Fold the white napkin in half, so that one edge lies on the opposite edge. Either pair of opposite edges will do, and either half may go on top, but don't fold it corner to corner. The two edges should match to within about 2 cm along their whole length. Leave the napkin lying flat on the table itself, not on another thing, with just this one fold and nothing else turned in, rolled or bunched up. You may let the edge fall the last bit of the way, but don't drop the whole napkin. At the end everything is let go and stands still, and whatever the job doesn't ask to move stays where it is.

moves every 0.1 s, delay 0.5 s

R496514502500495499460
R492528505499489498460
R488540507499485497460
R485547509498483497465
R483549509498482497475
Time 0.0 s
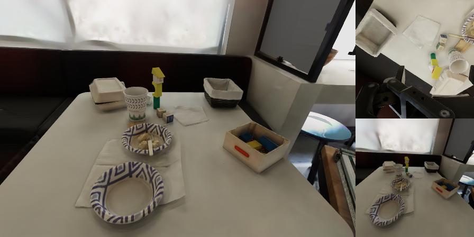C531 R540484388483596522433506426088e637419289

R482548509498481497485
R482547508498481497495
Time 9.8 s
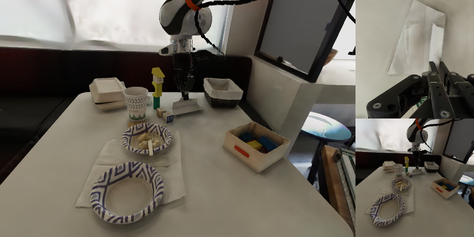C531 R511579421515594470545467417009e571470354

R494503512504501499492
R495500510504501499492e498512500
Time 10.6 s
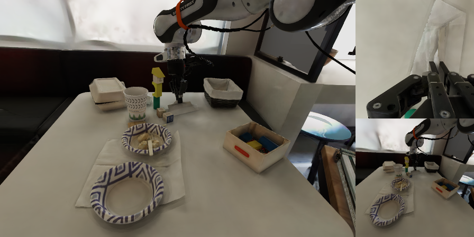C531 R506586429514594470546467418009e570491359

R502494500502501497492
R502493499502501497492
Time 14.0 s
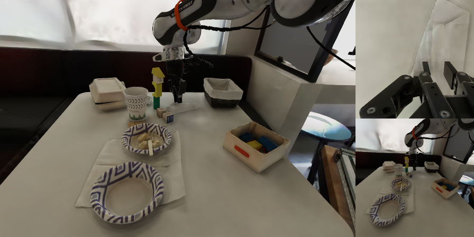C531 R505587431513596476546472415027e569489358

R501470497509500504506
R506450488512499505500
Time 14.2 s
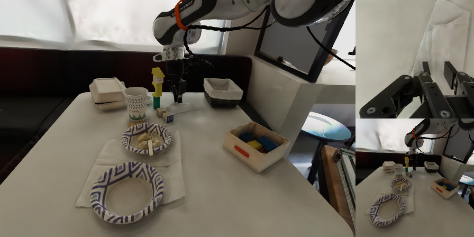C531 R505587431513596476546472415027e569489358

R511433480515499506500
R521423467515499505500
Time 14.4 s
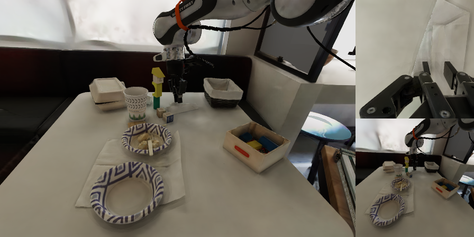C531 R505587432512596476545473415029e569488358

R531446461509499501500
R547462445506500498500
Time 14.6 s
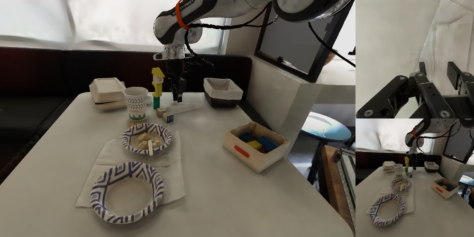C531 R503585433510597480546478414036e569483357

R547494453502501496500
R535500471503502497500
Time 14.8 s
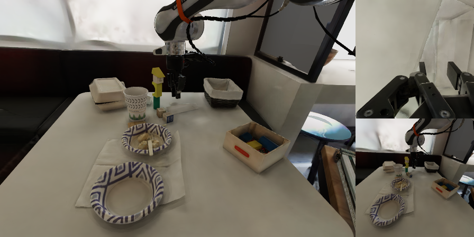C531 R500577435503599488547488413036e570473354

R522498485503502498500
R515497495503502499500
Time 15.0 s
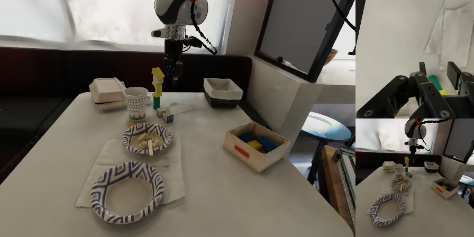C531 R497559435497600497549499413036e573459349

R510497499503502499500
R508497501503502499500
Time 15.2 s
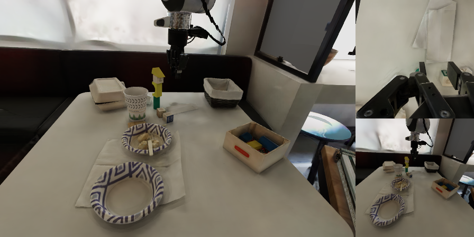C531 R503558427499600497549498413036e576450344

R506497501503501499500
R503497500
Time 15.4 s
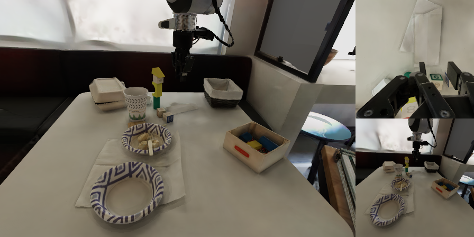C531 R506559424499600497549498413036e578446341

R501498500
hold
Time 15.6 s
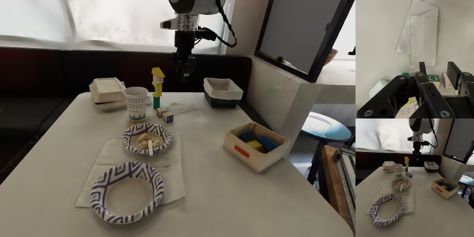C531 R508559423499600497549498413036e579445341

hold
R500501502
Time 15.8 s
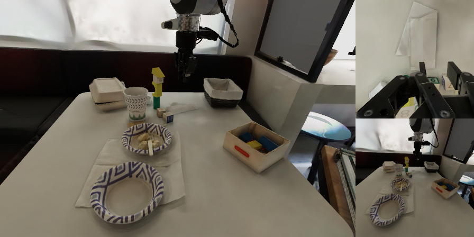C531 R509558423500600499548499412036e579444340

R499501502
hold
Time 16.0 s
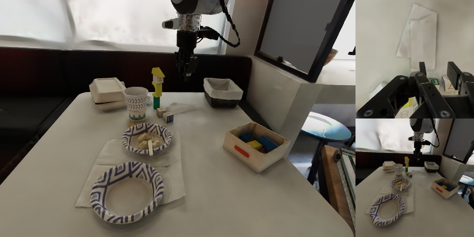C531 R509558423500600500548500412036e579443339

hold
hold
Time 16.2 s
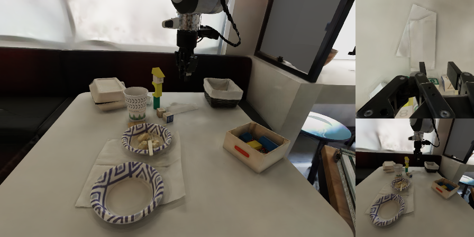C531 R509558423500600500548500412036e579443339

hold
hold
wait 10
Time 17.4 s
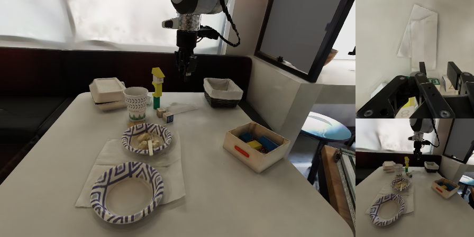C531 R509558424500600500548500412036e579443339

done
